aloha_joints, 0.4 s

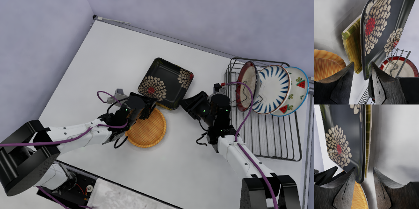R joints 24 117 64 19 -20 54, 435 -22 57, 58 62 -52, -3 -62 -78, 29. L joints -31 101 43 20 -18 -102, 398 100 53, 80 -10 -59, 58 -10 80, 30. Camera 155 -5 774, 31 11 -94, 33 -94 0
[-0.537, 1.758, 0.743, 0.342, -0.315, -1.779, 0.32, 0.415, 2.049, 1.125, 0.336, -0.352, 0.943, 0.31]

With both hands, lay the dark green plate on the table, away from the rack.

[-0.515, 1.842, 0.784, 0.388, -0.298, -1.765, 0.24, 0.434, 2.122, 1.181, 0.345, -0.335, 0.961, 0.24]
